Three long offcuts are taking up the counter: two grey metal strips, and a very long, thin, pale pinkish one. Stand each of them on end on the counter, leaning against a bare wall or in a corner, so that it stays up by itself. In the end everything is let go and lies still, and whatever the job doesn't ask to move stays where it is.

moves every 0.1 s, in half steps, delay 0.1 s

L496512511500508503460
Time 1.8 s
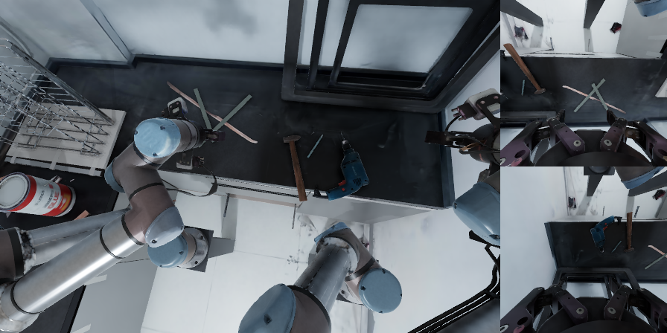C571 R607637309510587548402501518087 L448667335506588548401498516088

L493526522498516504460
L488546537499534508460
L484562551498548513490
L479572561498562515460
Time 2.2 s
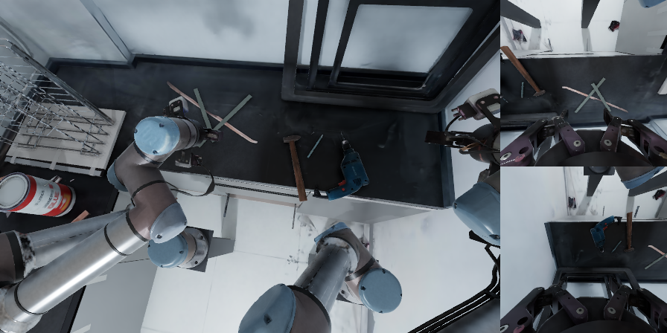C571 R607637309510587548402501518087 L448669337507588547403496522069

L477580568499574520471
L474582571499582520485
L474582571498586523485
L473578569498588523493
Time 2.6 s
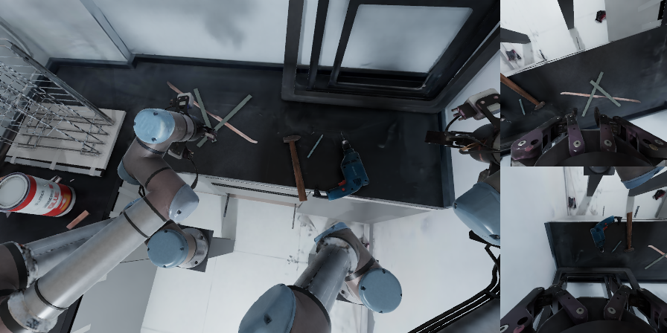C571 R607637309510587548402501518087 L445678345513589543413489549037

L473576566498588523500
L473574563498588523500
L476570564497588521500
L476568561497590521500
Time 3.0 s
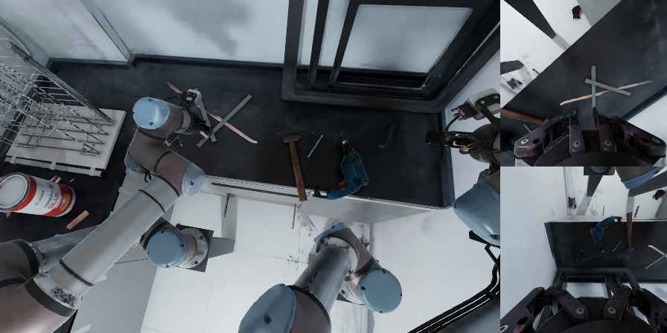C571 R607637309510587548402501518087 L442688353519591536438483577032

L476566561497590521500
L476566558498590523500
L476564558498590523500
L476564558497588524500
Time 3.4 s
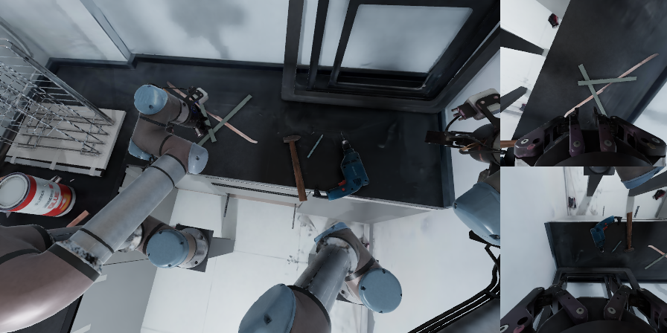C571 R607637309510587548402501518087 L439696360522594527472480594032

L476564555497588524500
L476566555497588524500
L475566554496588522500
L477568552496590522500
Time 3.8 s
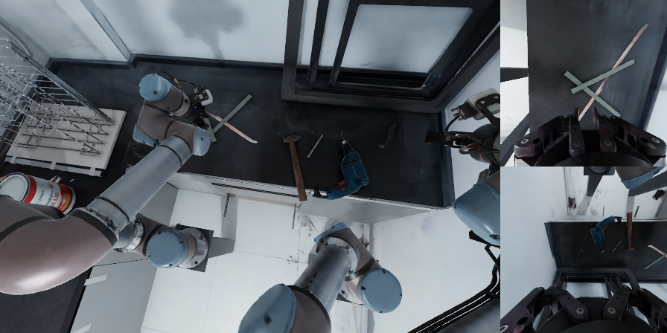C571 R607637309510587548402501518087 L437704366521596518510480597032

L477568552496590522500
L475568551496590522500
L475570551497590524500
L474572549497588524500
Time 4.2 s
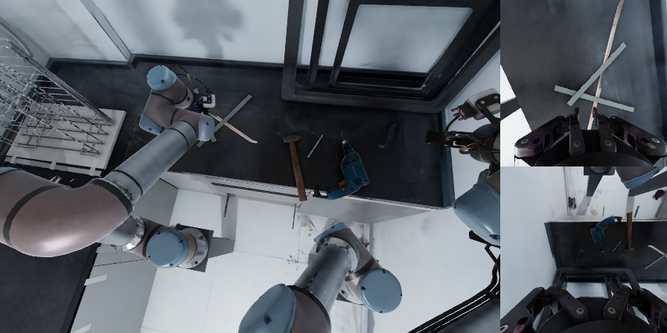C571 R607637309510587548402501518087 L434712372516598509547484587032

L474574549497588524500
L474574546496584522500
L476574545496580522500
L477570541496572520500
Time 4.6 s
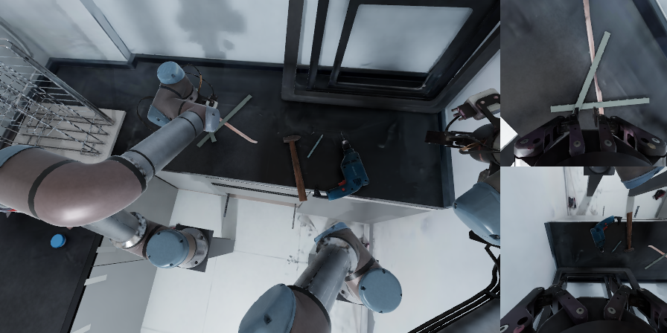C571 R607637309510587548402501518087 L431721378509600503576492564032

L479568534497564518500
L482564529498548513500
L486560523499534508500
L490550519500520506500
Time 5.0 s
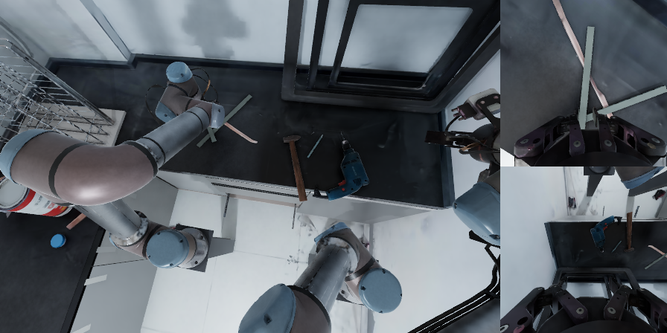C571 R607637309510587548402501518087 L428729382502600500591499541032

L492542515500512503500
L494530511
L495518507
L497510505
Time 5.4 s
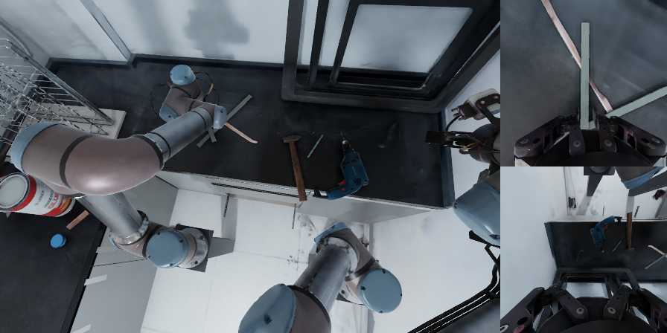C571 R607637309510587548402501518087 L427734384500600500594500535032

L498504504
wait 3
L498502501
L498504501
L498506501
L498508501
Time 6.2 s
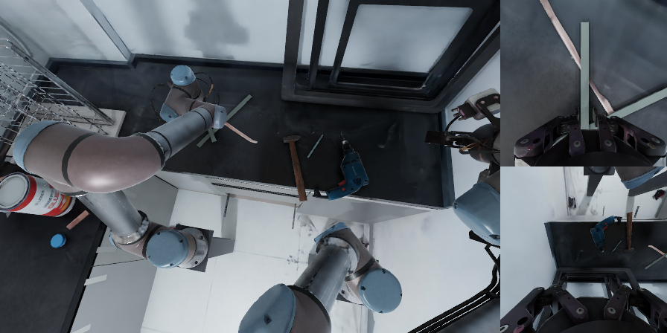C571 R607637309510587548402501518087 L427735384500600500594500535032

L498508501
L498508501500498500500
L497508500
L497508500
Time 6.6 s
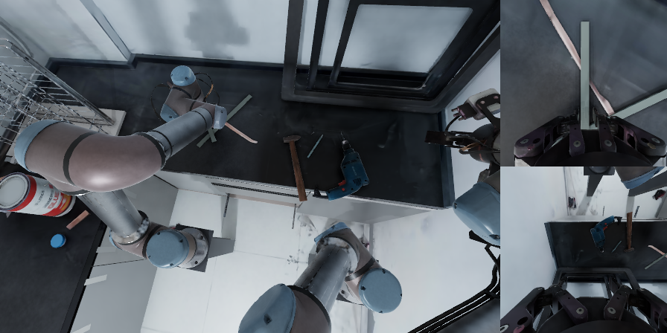C571 R607637309510587548402501518087 L427736385500600500594500535032

L499508498
L499510498
L499510498
L499510498
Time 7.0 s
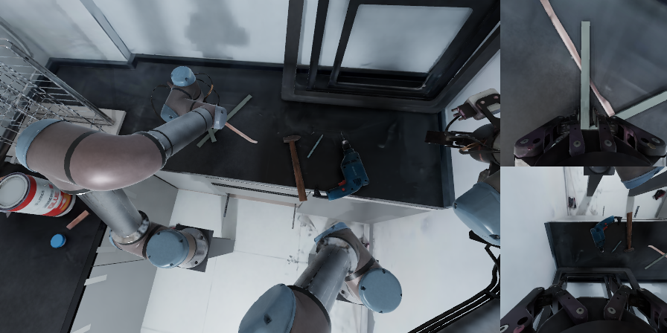C571 R607637309510587548402501518087 L427737385500600500594500535032

L499510498
L499510498
L500510497
L500510497
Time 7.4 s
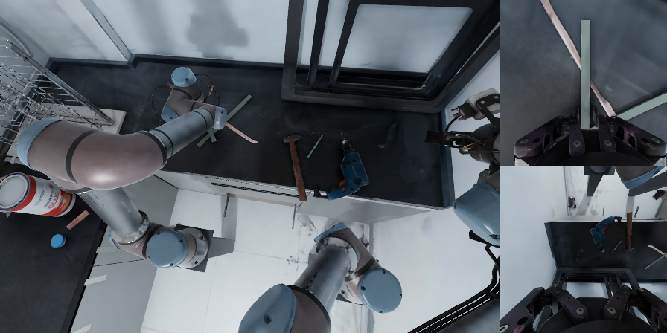C571 R607637309510587548402501518087 L427738385500600500594500535032

L500510497
L500508497
L500508497
L500508497
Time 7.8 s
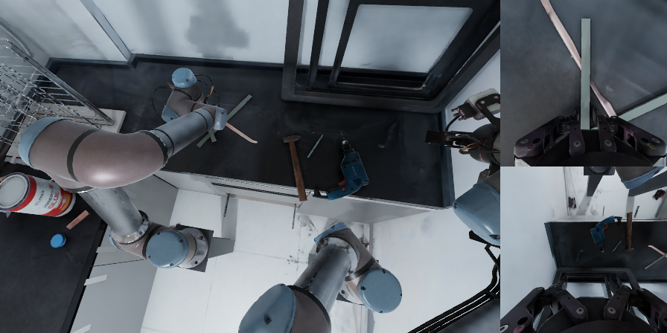C571 R607637309510587548402501518087 L426739385500600500594500535032

L500508497
L500510497
L500510497
L500510497
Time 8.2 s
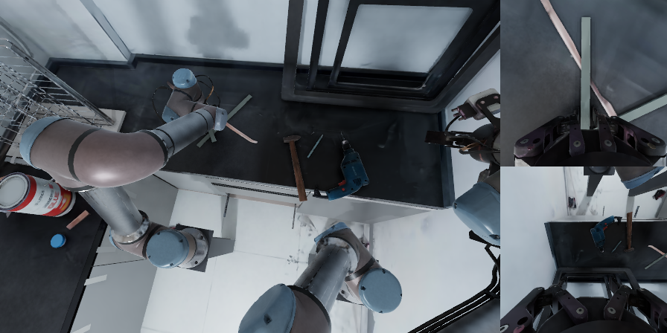C571 R607637309510587548402501518087 L426739385500600500594500535032

L500510497
L500510497
L500510497
L500510497
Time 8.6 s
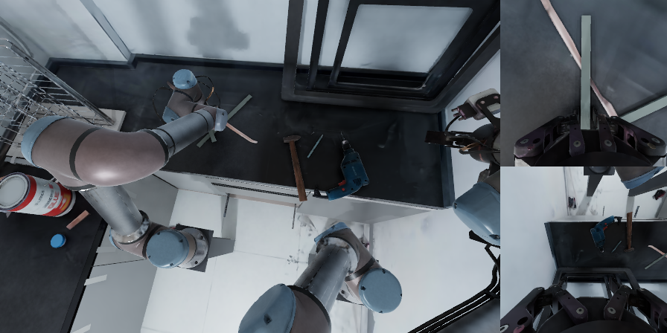C571 R607637309510587548402501518087 L426740385500600500594500535032

L500510497
L500508497
L500508497
L499510496
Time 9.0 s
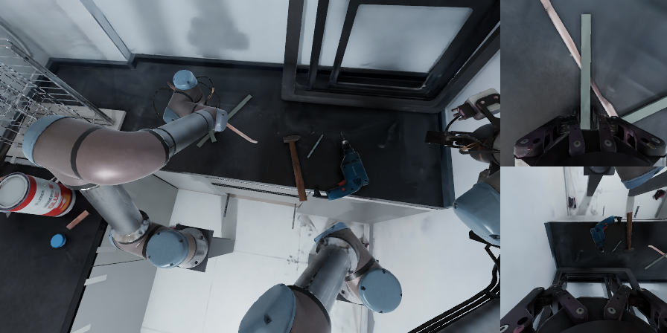C571 R607637309510587548402501518087 L427741385500600500594500535033

L500500500
hold
L500498500
L499496498
L500494497
L500494497
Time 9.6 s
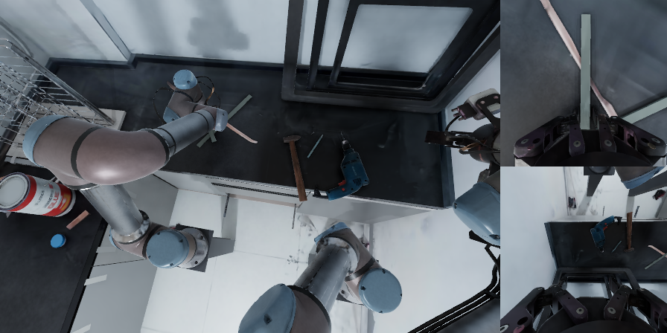C571 R607637309510587548402501518087 L427741385500600500593500535033

L500494497502500499493
L500494500502500499493
L500498500502500499493
L500502497
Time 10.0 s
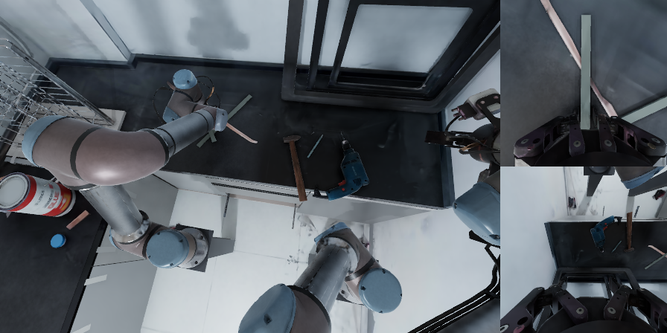C571 R607637309510587548402501518087 L426741385500600500593500535030

L500504497
L500504497
L500504497
L500504497
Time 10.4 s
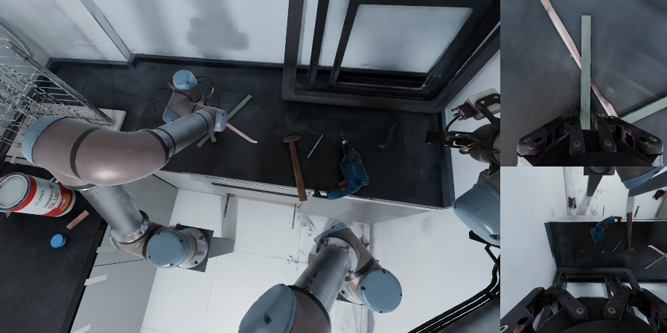C571 R607637309510587548402501518087 L426741385500600501593500535026

L500504497
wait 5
L500500497
L500496497
L500496497498500501475
L500496497498500501475
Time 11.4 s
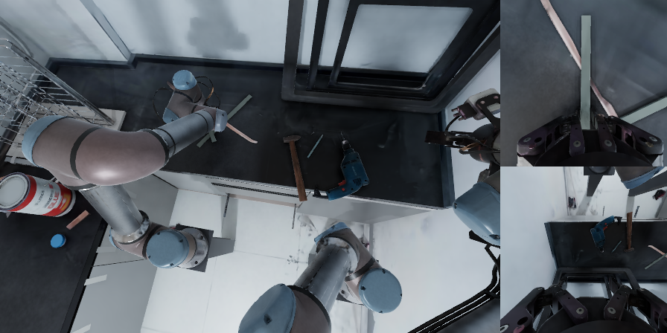C571 R607637309510587548402501518087 L426741385501600501593499536026

L500496497498500501475
hold
L500500500500500500481
L500500500500500500481
